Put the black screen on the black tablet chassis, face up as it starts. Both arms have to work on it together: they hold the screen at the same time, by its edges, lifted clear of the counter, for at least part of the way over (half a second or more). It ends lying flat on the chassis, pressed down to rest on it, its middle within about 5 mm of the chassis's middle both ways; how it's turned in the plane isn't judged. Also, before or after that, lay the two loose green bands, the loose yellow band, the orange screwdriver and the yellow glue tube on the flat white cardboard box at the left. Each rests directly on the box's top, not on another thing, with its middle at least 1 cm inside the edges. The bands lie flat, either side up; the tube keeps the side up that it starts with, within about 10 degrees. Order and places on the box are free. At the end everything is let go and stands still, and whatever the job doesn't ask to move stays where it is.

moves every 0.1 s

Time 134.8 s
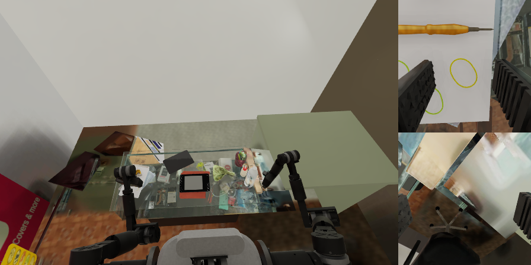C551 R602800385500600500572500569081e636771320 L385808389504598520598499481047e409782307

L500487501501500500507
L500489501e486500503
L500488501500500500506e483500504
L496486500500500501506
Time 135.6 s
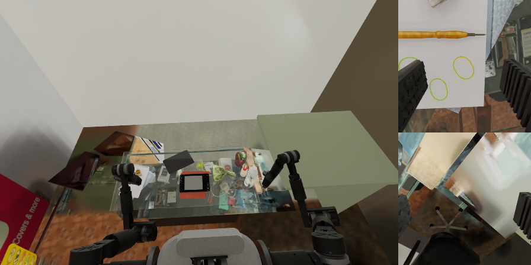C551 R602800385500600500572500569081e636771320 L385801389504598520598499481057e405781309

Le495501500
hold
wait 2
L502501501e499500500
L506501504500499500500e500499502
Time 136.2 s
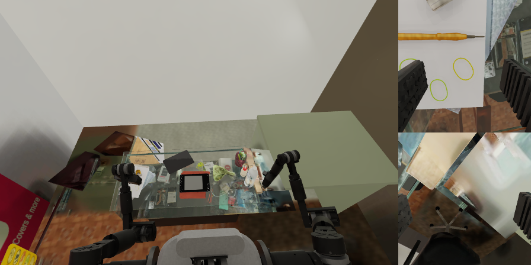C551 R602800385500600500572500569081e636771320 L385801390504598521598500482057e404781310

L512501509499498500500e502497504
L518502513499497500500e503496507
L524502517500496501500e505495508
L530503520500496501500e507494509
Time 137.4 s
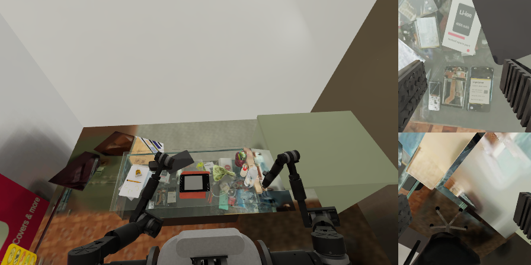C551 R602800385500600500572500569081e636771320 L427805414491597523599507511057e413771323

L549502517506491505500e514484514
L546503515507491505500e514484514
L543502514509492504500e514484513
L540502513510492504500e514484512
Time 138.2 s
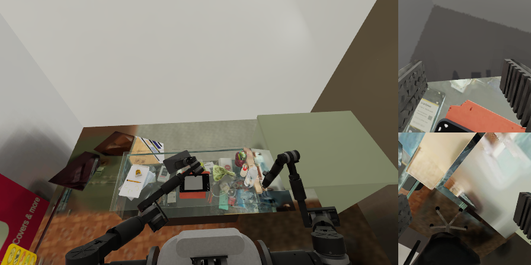C551 R602800385500600500572500569081e636771320 L459807427471586542591511540057e424758333

L520498512512494502500e512486507
L517498511511494501500e512486506
L514497510510495501500e511487506
L511496509509496501500e509488505
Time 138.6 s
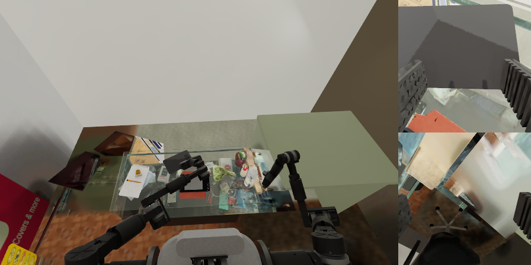C551 R602800385500600500572500569081e636771320 L467807433464577553586505551057e429752336

L508496508508497501500e507490504
L506497507507498501500e506493503
L504497505505498500500e504495502
L502498503e503497501
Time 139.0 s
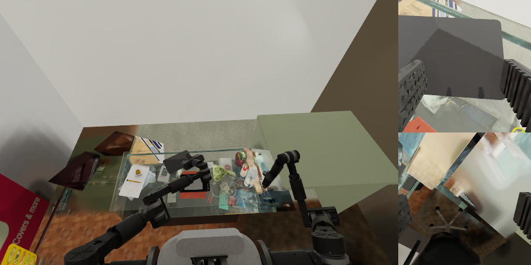C551 R602800385500600500572500569081e636771320 L469805435462572558584501554057e431749337

Le501499500
hold
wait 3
L499505501
L499508503
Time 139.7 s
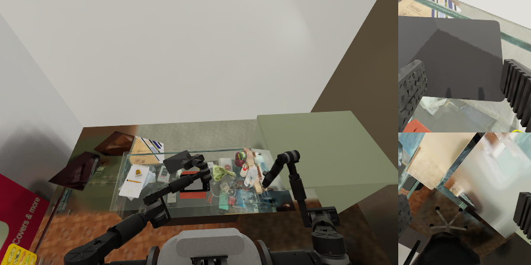C551 R602800385500600500572500569081e636771320 L469806436462571559584501554057e432749337

L498511505
L497512506e507502495
L498508504e505503496
L499508503
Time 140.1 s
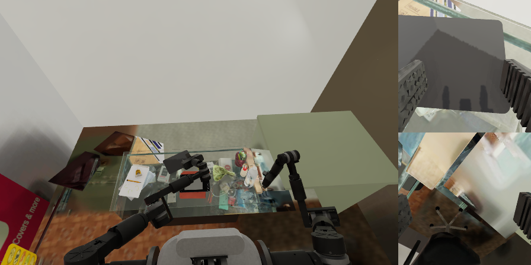C551 R602800385500600500572500569081e636771320 L468810439462571559584501554057e434748337

L498511505
Re507496501 L497508505
Re507495501 L498507504
L499511502
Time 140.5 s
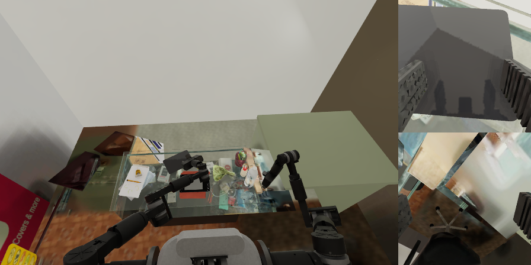C551 R602800385500600500572500569081e637770320 L468815440462571559584500554057e435745339

L498510502
L499508501
L499506501
L499504501
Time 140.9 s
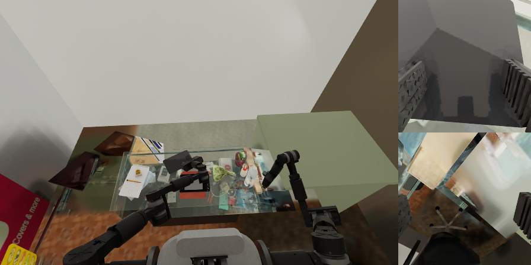C551 R602800385500600500572500569081e637770320 L468818440462571559584500554057e436743339

L500504500
L500504500
Re507496501 L500504500
Re507495501 L500503500
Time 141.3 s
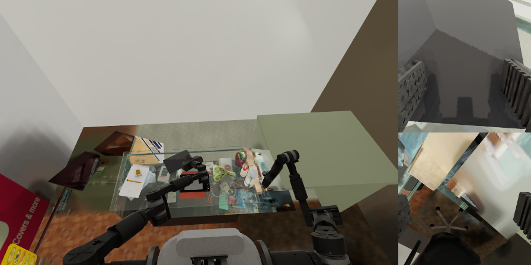C551 R602800385500600500572500569081e638769320 L468818441462571560584500554057e435743339

L500503499500501501500
L500503499500502501500
L500502498500504500500
L501502496500505500500
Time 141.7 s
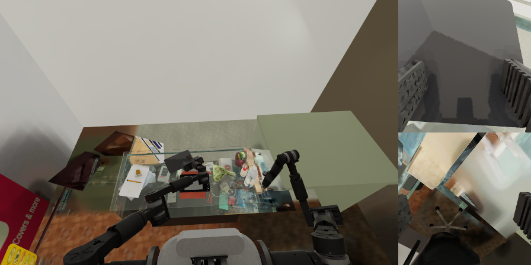C551 R602800385500600500572500569081e639769320 L469818440465570562587500550057e433746339

L498503496500506500500e480525492
L499503495499508500500e479528489
L498506491499508499500
Re506495501 L498504492500509499500
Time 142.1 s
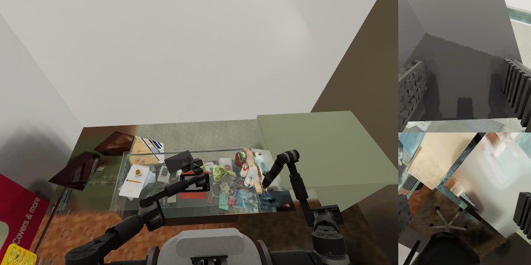C551 R602800385500600500572500569081e639769320 L470818438473570566592500539057e424756335

Re507495501 L497504492499511500500
L497503492499511500500e479527483
L497503491500511500500e483530479
L499507487499510499500
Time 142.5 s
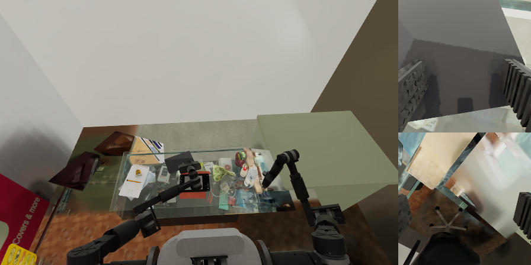C551 R602800385500600500572500569081e641768320 L470818435484570569597500522057e415765330

L499504489500510500500
L498502490500510500500e485519483
L498503490499509500500e490521480
L499506489499507499500
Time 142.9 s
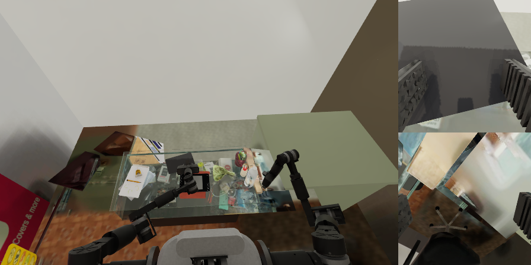C551 R602800385500600500572500569081e641767320 L470818431494570571600500508057e409772324

Re506495501 L500503491500507500500
Re507495501 L498502492500506500500
L498502495500504500500e499511487
L498502497500503500500e505511486
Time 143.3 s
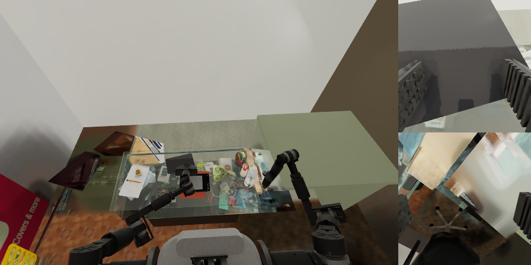C551 R602800385500600500572500569081e642766321 L470818430499569572600501500057e405775321

R499500500500500500460 L501500496
R500500500500500500460 L500496498
R500500500500500500475 L500494499
R500500500500500500494 L500494500
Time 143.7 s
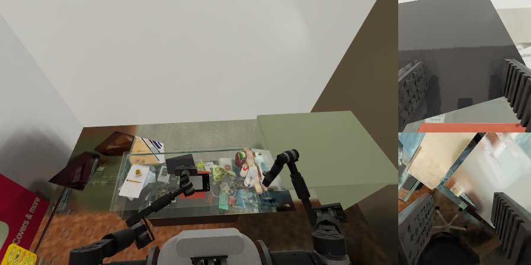C551 R602800385500600500572500569044e643766321 L470817428500570571600500499057e406776319

L500494500e506502497
L500495500e507502496
Re506495501 L501496499
Re507495501 L500497500
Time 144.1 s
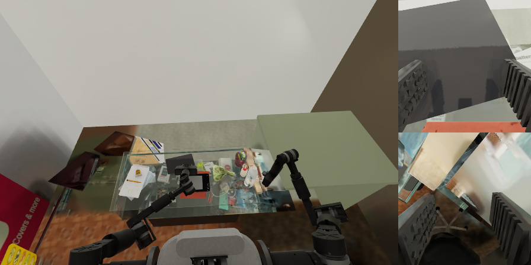C551 R602800385500600500572500569042e643766321 L470815429500570571600500499057e407777318

L500497500500500500483
L500497500500500500483
L500497500500500500492
L500497500
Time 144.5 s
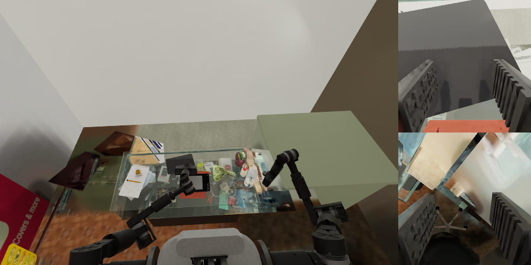C551 R602800385500600500572500570042e644765321 L470814428500570571600501499041e408777318

L500497500
L500497500
L500498500
Re505495501 L500498500
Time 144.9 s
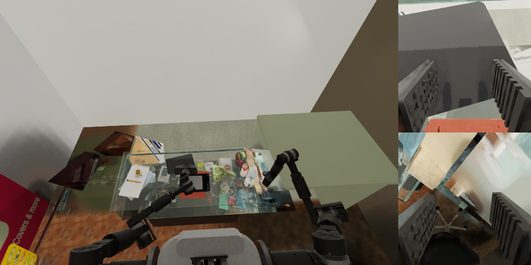C551 R602800385500600500572500569042e644765321 L470813428500570571600501499040e408776318

Re506495501 L500497500
L500497500
L500497500
L500498500
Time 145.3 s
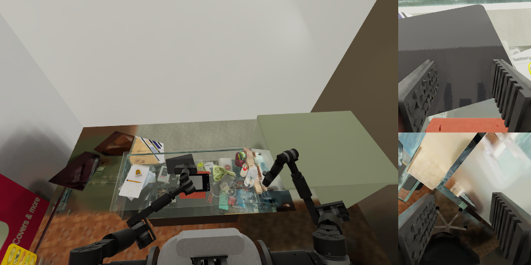C551 R602800385500600500572500569042e645764321 L470812428500570571600501499040e408776319

L500498500
L500498499
L500498500
hold
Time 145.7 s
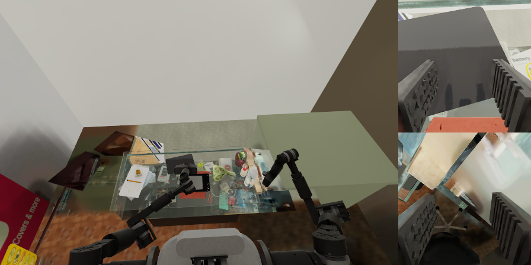C551 R602800385500600500572500570042e646764321 L470811428500570571600501499040e408776319

Re504497500
Re504497500
hold
hold
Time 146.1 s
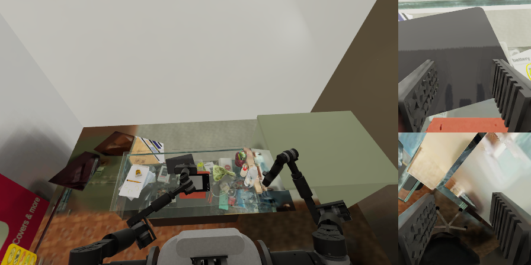C551 R602800385500600500572500570042e646763321 L470811428500570571600501499040e408776319

hold
L491499503498498500500e501499501
L467496509493492499500e500497504
L442493512487487498500e499494506
L431491510484486495500e499493507
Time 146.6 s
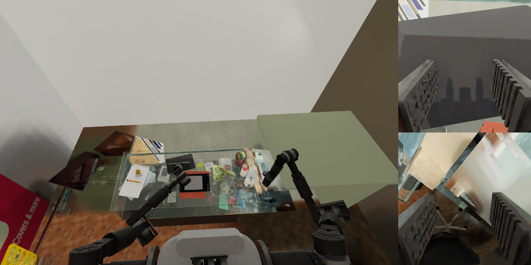C551 R602800385500600500572500570042e646763321 L452810430493580560599500512040e407775320

L435491504483488492500e499493506
L448492498485491492500e499494505
L469494497491494494500e500496504
L488496499497497497500e500498501
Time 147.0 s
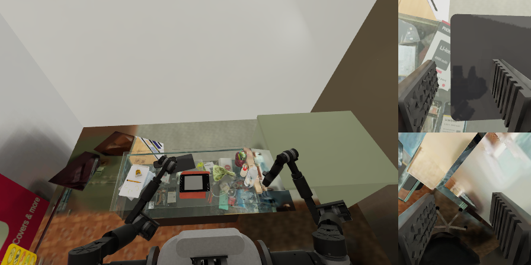C551 R602800385500600500572500570042e647763321 L434808429496590544597493524040e407773322

L498499500
hold
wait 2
R503500498e508496497
R509499490502501499500e527485490
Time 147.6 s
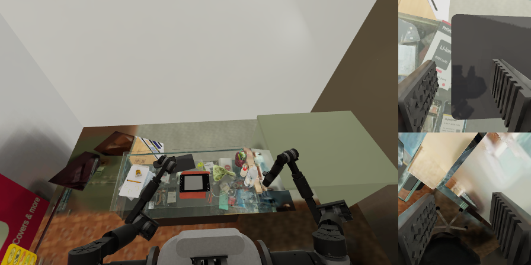C551 R602800384500600500572500569042e650760320 L434808429496590544597493524040e407773322

R518499477503503499500e548471480
R524501461501504499500e561459472
R526502449498506499500e560452468
R524502448495506499500e549455470
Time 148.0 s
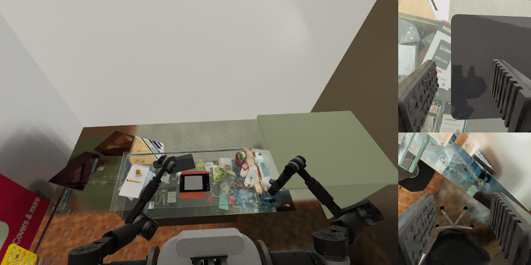C551 R609800368498600500577501563042e670747312 L434808429496590544597493524040e407773322

R518501463495504500500e531468480
R510500484e513486490
R504500497
hold
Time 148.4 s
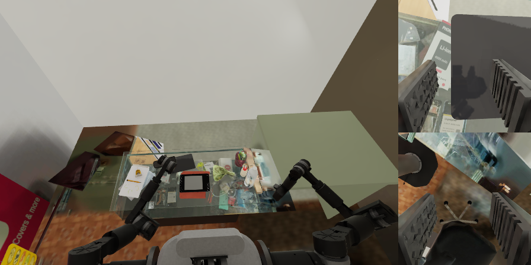C551 R613800362498600497579503561042e677740308 L434808429496590544597493524040e407773322

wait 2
R496501499e498502503
R484503499500501498500e491505511
R468504499500501497500e480509524
R453503500500499496500e470510535
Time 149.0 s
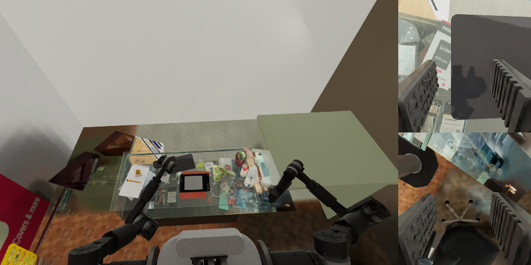C551 R604802360502600496580501560042e671742314 L434808429496590544597493524040e407773322

R445500501502498494500e462508545
R440494503505497492500e455502552
R441489505509496490500e449494555
R446485507512495488500e446486555
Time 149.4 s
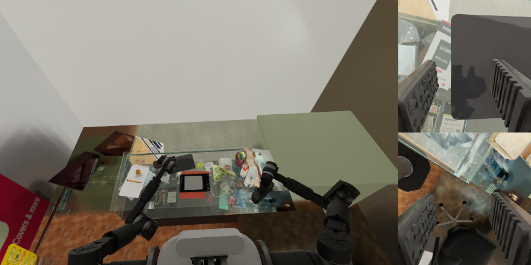C551 R583800360516599506578484560042e653742333 L434808429496590544597493524040e407773322

R453481509515494488500e446479552
R460478512517494489500e449474545
R470478512516495490500e455473537
R478481510514496493500e465477527
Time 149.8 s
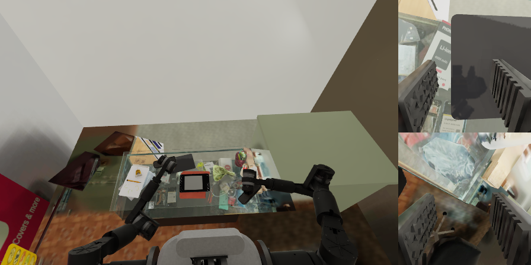C551 R569793364529591529571460557042e634733348 L434808429496590544597493524040e407773322

R487488507509497496500e479485515
R494495503503498498500e491493506
R498498501
hold
